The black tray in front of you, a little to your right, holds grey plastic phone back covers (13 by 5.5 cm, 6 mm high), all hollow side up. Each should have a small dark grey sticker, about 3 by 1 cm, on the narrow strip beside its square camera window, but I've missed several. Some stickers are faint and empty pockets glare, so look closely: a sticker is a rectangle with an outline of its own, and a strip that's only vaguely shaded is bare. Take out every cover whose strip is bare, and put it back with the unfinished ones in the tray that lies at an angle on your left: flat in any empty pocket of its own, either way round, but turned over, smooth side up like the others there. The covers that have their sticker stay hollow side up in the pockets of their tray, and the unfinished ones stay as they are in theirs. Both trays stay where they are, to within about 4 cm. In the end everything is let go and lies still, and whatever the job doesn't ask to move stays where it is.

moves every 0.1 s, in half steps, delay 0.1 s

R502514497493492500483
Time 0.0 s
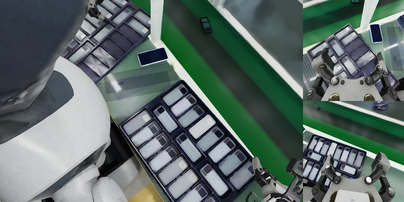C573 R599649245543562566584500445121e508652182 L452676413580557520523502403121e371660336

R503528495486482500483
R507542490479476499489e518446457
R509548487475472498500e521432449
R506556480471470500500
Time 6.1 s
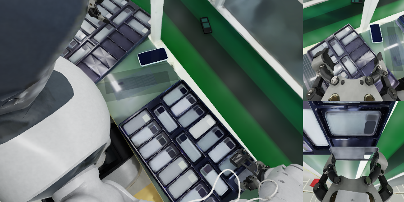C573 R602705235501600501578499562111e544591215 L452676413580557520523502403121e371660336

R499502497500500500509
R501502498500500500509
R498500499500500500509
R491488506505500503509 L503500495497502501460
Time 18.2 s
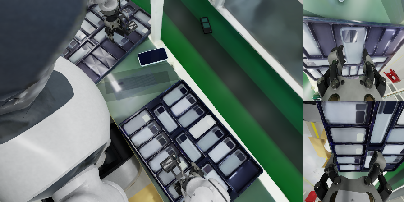C573 R534698235494599515577495563105e504611157 L452705397505598483442489420053e382619387

R504516469489500495500e504484501 L509514527515506503490
R498518470488500497500 L512516522513506502490
R498512484492500497500 L506508513507504500490
R497508491 L503504509504502501490
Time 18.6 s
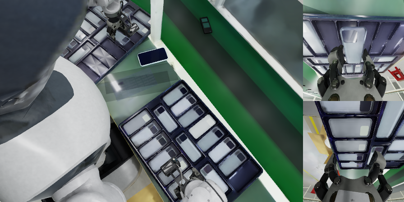C573 R536701229498600508578497562105e505609157 L454708402504600492438496422053e384621387

R498508489496498499500 L505506510504502501490
R499510487494500498500 L508506510504502501490e511494505
R499512487494500498500 L507506512506502502490e510490507
R498512489 L506504513509502501490
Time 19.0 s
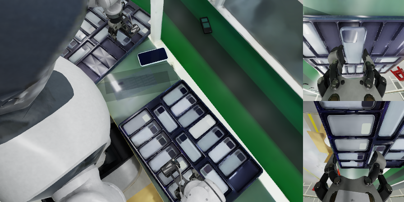C573 R536702228499600506578497562105e505608157 L455709403503600495436498423053e386621387

R499512490496500499500e513488506 L507504512507502500490
R501514491494502498500e518488509 L507504507
R497516491493500500500 L509504508504502501490
R497510493 L505502508
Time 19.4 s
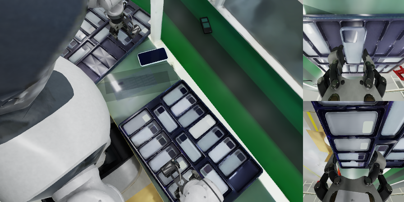C573 R536704227501600503579498562105e507607158 L457710405503600499435501424053e387621388

R498504496
R498504496
R498504496
R498502496
R499502497
hold
R498520499 L498518503
R497538498 L494536506
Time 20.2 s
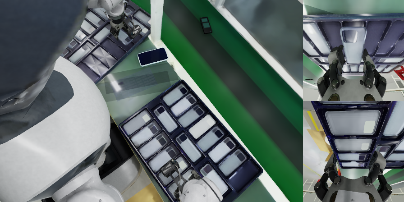C573 R536705226501600502579499562105e508607159 L457711406503600501435502424053e388622388

R494544498 L492542497
R496542499 L492540497
R497532501 L497530498
R498524499 L497522498
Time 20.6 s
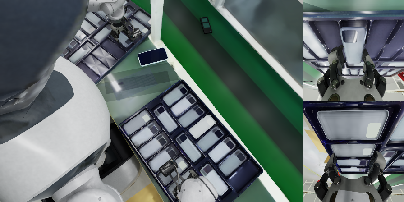C573 R536713226501600501579499562105e512608161 L456718407503600501435502424053e389624387

R498518499 L499514497e507492504
R498514499 L498510496e507488507
R499510502500500500509 L497502501500500500514
R499508502500500500509 L499500502500500500509
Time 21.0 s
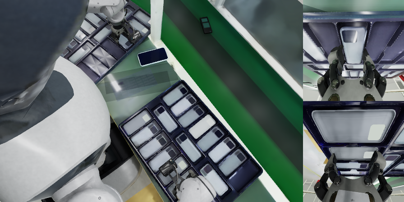C573 R536716226500600501578499562106e514608162 L456721406502600500435502424054e390624387

R498508499500500500514 L500500500500500500505
R498506499500500500513
R499490502500500500511 L500490500
R500500500500500500509 L500500500
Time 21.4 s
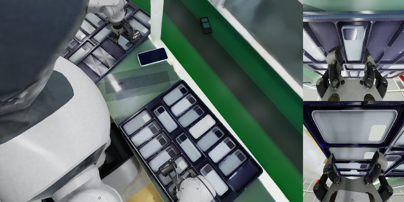C573 R536716226500600501578499562111e514608162 L456720406502600500435502424061e390624387

R500500500500500500509 L500500500
R500500500500500500509
R500500500500500500509
R500500500500500500509
R500500500500500500509
R500490500500500500509 L498492499
R500480500500500500509 L500482500
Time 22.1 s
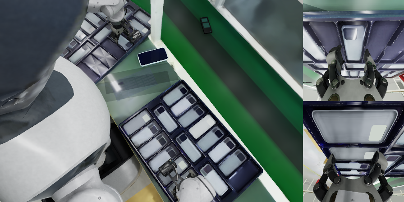C573 R535716225500600500578500563111e513608161 L455720406502600500435502424061e389623388

R502450504501500498509 L502460501500500500509
R503428502501500498509 L503442502500500500509
R507450504504502498509 L507460504501500498506
R507482504504502498509 L507486504
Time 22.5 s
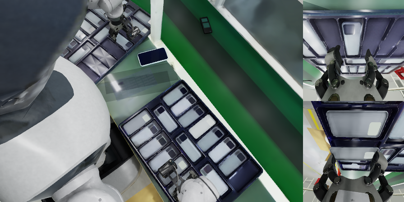C573 R535707225500600500578500563111e509607159 L455713406502600500435501424069e388620388

R502498501500500500509
R501498503500500500509
R501498503500500500509
R502498501500500500509
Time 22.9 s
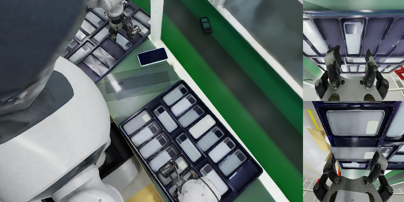C573 R535706225500600500578500562111e508607159 L455712406502600500435501424070e388620388

R502498501500500500509
R502498501500500500509
R500500500500500500509
R500500500500500500509
R500500500500500500509
R498488511506500502509 L493494493494498498500
R495474518513498506509 L485488486489496498500
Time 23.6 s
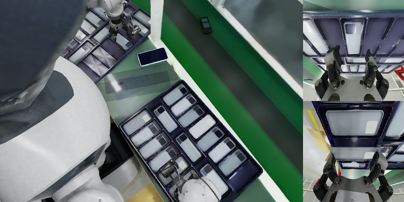C573 R535706226500600501578499563111e508607158 L456711406502600499435501424070e387619388

R492466538519498508509 L475480476482490498500
R491464554522498510509 L472474463475488498500
R487466563526496512509 L480470458475488498500
R490470563524498511509 L491468456475488498500
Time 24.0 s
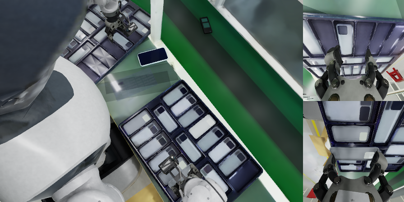C573 R533699235492599515577496564111e506607158 L452707399505599485441491420070e383615388

R488474562524498511509 L501468455473488497500
R486476565524496511509 L507468457473488497500
R487478563524496511509e523492513 L513472458475488498500
R486480565524496511509e525492514 L517474459474488500500
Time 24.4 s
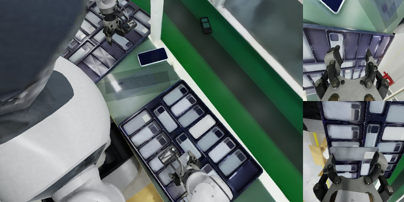C573 R530692248484593532576491564111e509607159 L453700389510594466447476418070e382613388

R484486561523496513509 L521476457472486499500
R483486563523496513509 L526476457473486497500
R484484564522496510509 L525478459475488498500
R481484562523496513509 L527478458475488498500
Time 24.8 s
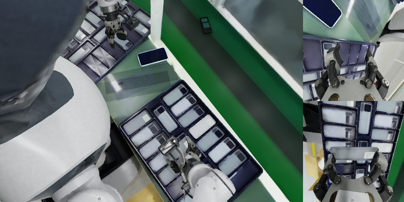C573 R527688262475584548575486564111e514607162 L459694379516585450455461420070e383613388

R481486562523496513509 L529480459473488497500
R483488563523496513509 L529480459472488499500
R480488563523496513509 L531482460472488499500
R480488563523496513509 L533482460473488497500
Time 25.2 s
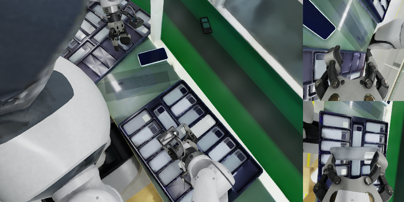C573 R523683275467572561575481563111e520608167 L466688370523573435461446425070e385615389

R478488562523494513509 L533484460473488497500
R480490563523494513509 L532486459472488499500
R478492562521496511509 L532486459472488499500
R477492564521496511509 L533486457472488499500
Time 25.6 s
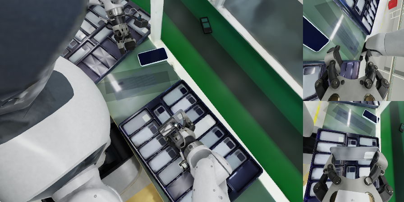C573 R520679288460557572575476561111e527610173 L473683362531558425465433434070e388618389

R474490565523496513509e527532539 L535486458472488499500
R476492563523496513509e523538541 L535488458472488499500
R474492565525496514509 L533488460472488499500
R474492565523494513509 L533490457472488499500
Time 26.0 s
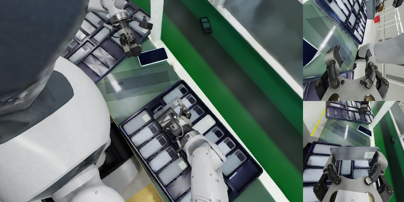C573 R516676301454540579576472559111e532616182 L482679353539541418469422446070e391623388

R474492565523494513509 L535490458472488499500e505542484
R474492565523496513509 L533492457472488499500e505546482
R473494563523496513509 L537488458472488499500
R472492565525494514509 L536490459472488499500
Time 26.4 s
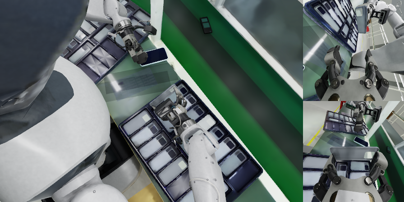C573 R512673314449521583577468555111e537623193 L489675345547524415472413459070e392630385

R472494565523494513509 L535490458473488497500
R472496558520496510509e497552553 L530496462475488498500
R479498539514498507509e493540533 L519498472482492498500e501534479
R483500530508500505509 L516498475487496498500e500534478
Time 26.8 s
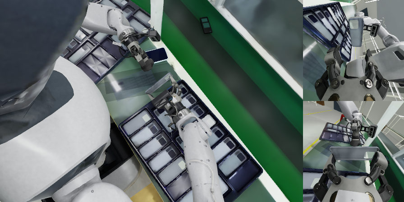C573 R507671326445504583578466553111e538631204 L497673338555508417473408473070e394636382

R486500529505498503509 L517496478488494500500
R484496528505498503509 L517498478490496501500
R492498516503500502509 L507500486494498501500
R495500508502500501509 L507500490
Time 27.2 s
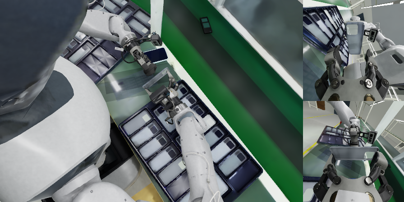C573 R504671331444500583578465552111e537634209 L500672334558502418473406479070e395641379

R497500508502500501509 L505502489
R495500511502500501509 L506500487e502516489
R495500511500500500509 L506500487e502516487
R495500511500500500509 L505498489
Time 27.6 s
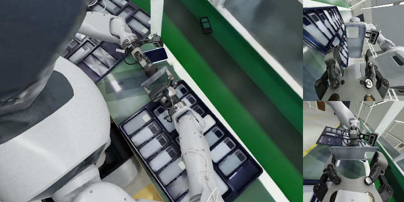C573 R503671333444499583578465552111e537635211 L502672332558502419473406479070e395642378

R495500511500500500509 L505500489
R495500511500502500509 L505500489498500499489
R493500510500502500509 L505500489498500499489
R495500504500500500509 L503500492500502500474
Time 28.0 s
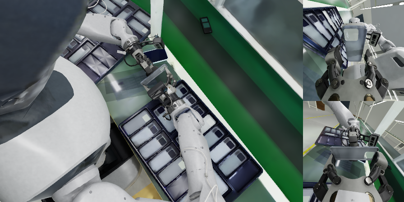C573 R502671335445499583578465552111e537636212 L503672330558501419473406479064e396644377

R497498501500500500509 L501500496500502500480
R497498501502500501509 L499502497500500500488
R497498501502498501509 L499502497500500500489
R497498501502498501509 L499502497499500502489
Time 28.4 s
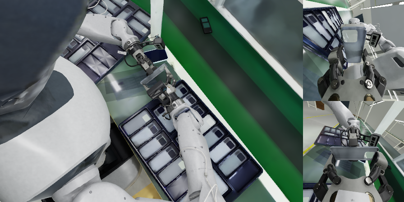C573 R502671335445500583578465551111e537636212 L503671330558501419472406479052e396644377

R496498499500500500509 L499502497499500502489
R496498499500500500509
R496496499500500500509
R497496501502498501509
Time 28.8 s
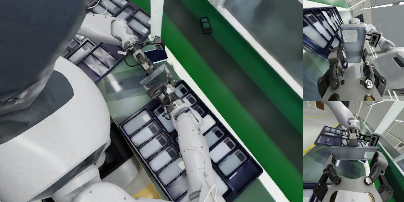C573 R502671335445500584578465551111e537636212 L503672330558501419473406479052e396644377

R497498501502498501509
R497498501500500500509
R497498501500500500509
R497498501502500501509
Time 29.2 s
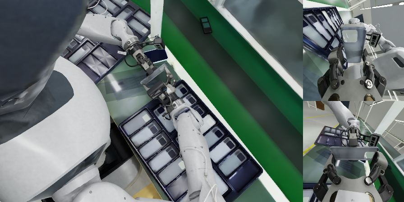C573 R502671335445500584578465551111e537636212 L503672330558501419473406479052e396644377

R498498499502498501509
R498496499502498501509
R497498501500500500509
R497498501500500500509
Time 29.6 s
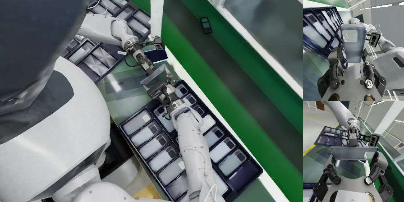C573 R502671335445499584578465551111e537636212 L503672330558501419473406480052e396644377

R497498501500500500509
R497498501500498500509
R498496499500498500509
R498496499502500501492
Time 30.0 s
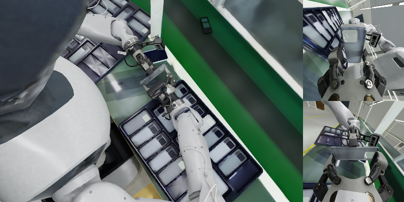C573 R502671335445500584578465552111e537636212 L503672330558501419473406480052e396644377

R497498501502500501492
R497498501502500501494
hold
hold
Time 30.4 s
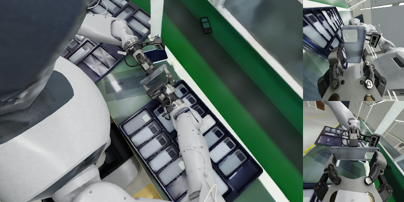C573 R502671335445500583578465552107e537636211 L503672330558501419473406480052e396643377

hold
R509498487 L491502511
R518498473 L482502524
R529508452491502496500 L473506537513506502490
R538516439482504491500 L472508544525510502490
R539516433475506486500 L475502546531512501490
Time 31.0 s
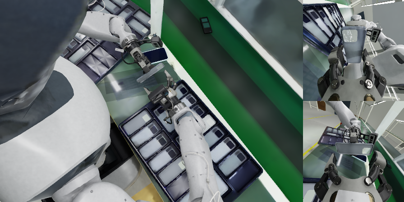C573 R503670329444502583578466553105e537633207 L499673333555506417473407476052e395642379

R539518430472508484500 L474502543532514502490e492476516
R537516429471508486500 L474502540535514501490e491478513
R534518429471508486500 L475502541535514501490
R532516430472506484500e477468433 L473504542534514503490
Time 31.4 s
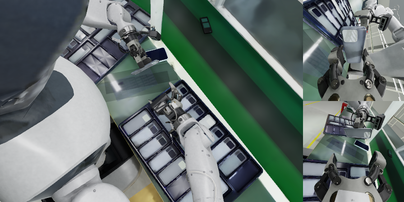C573 R509674315448526582576470558105e536624192 L492676341544530415472415456052e393636382

R530516429472506484500e473472435 L472506544533514500490
R532516430474508485500 L469508544533516500490
R528518428473508487500 L469508544534516503490
R530518429471508486500 L469508544535514501490
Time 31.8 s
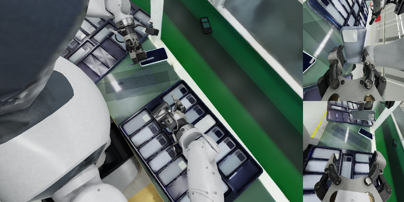C573 R512677303453544577575473561105e532619182 L486679348535548420469425442052e392631385

R527518429471508486500 L467512543535514501490
R527518429472508484500 L463514545534516503490
R525518428472506484500 L463514545534516503490
R524520427473506487500 L462516547534516503490
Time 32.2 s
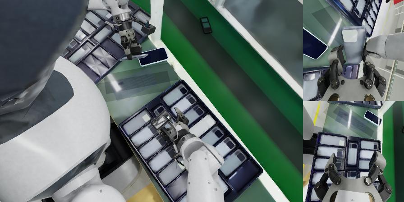C573 R515681290461563567574478564105e527613174 L478683357525567431463440429052e391626387

R524520430473508487500 L459518548534516503490e486462510
R523520429472508484500 L458520549534516503490e482462510
R520518429472508484500 L456522550534516503490
R520520429473508487500 L458524546532514502490
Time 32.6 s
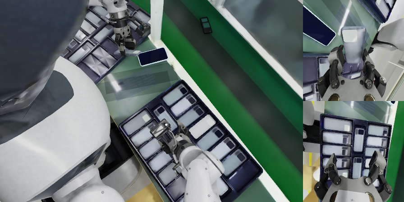C573 R518686276471579554574484565105e522610168 L470689366516583447456458421052e388620388

R520522429473506487500 L456524545531514504490
R520522429471506486500 L453526546530514505490
R517522430471506486500 L456528545528514504490
R517524430473506487500 L456530545527514503490
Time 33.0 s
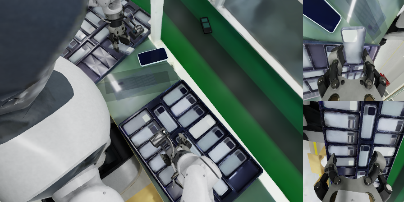C573 R522691261482592535575490565105e517608165 L460696378509594468447477418052e383616388

R515526429473506487500 L455530543527512503490
R513530429473508487500 L457532541527512503490
R509530439476506489500 L460530536524512504490
R505522456483504493500 L472520525514508504490
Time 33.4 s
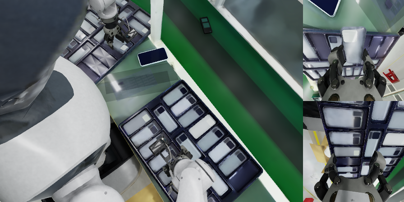C573 R524696250491598520576493565105e516607163 L452702385506599484441490420052e380614387

R505520463484504495500 L478518519511504502490
R506520466486504493500 L481518521512504500490
R503518471489504495500 L478516519511504502490
R503514478491504496500 L486510515508504503490
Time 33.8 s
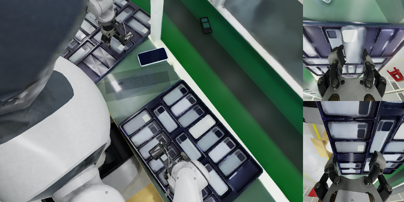C573 R525699244496599511577496564105e516607163 L448706390504600493438497421052e378613386

R504514479492502497500 L491508511506504502490
R503514485494502498500 L492508509
R503514485492502497500 L493508507504502501490
R505514484492502497500 L491506511
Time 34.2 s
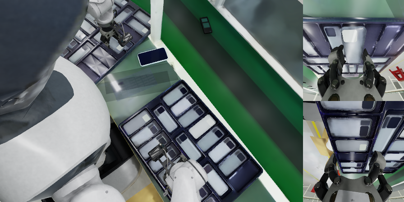C573 R525702242498600507577497563105e516608164 L447709392503600496437499423052e377613386

R503514485494502498500 L492506509504502501490
R504514486494504498500 L492508509506502502490
R505516489492504497500 L493508507
R504512491494502498500 L497504505
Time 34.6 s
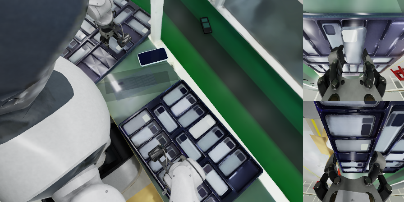C573 R525704240500600503578498563105e517608165 L445710393503600500436502423052e377613386

R501506491 L498500503
R504504491 L498498503
R504504491 L498498503
R504504491 L499498504
R504504491 L499498504
R504502493 L499498504
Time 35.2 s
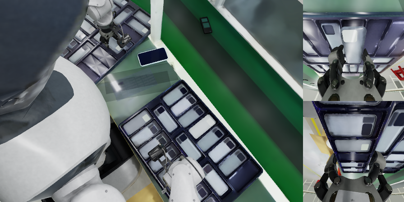C573 R525705240500600502578498563105e518609165 L445711393502600500436501424052e377614386

R503502495
hold
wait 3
R500518500 L501516498
R500538500 L504532498
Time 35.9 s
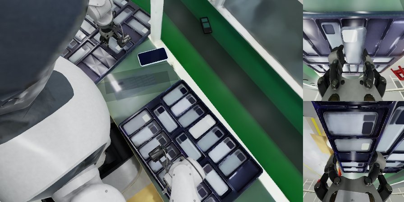C573 R526706239501600501578498562105e519609166 L445711394503600501436502424052e377614386

R496544499 L503540492
R496542499 L501540491
R496532502 L498530492
R496524502 L498524492
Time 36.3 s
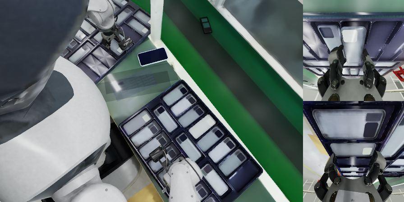C573 R526713239501600501578499562105e521611168 L446717394503600501436502424052e379618386

R498516503 L499516494
R498510503 L499512494
R498506503502502501509 L498506496500500500514
R498506503502502501509 L499504494500500500510
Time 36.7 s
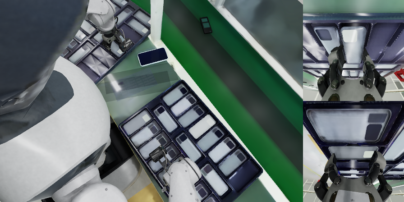C573 R526716239501600501578499562106e522612169 L446720394503600501436502423053e379619386

R498506503500500500514 L499502494499502502506
R499504502500500500511 L499502494
R501490503500500500509 L501492496
R501476503500500500509 L499482497
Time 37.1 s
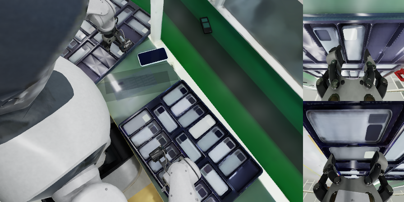C573 R526717239500600501579499561111e522612169 L446720393502600500435502424061e379619386

R499448504500498500509 L500460500501500498509
R501426506503498499509 L502442501501500498509
R506450506504500498509 L504460505501500498506
R507482504502502497509 L505486503
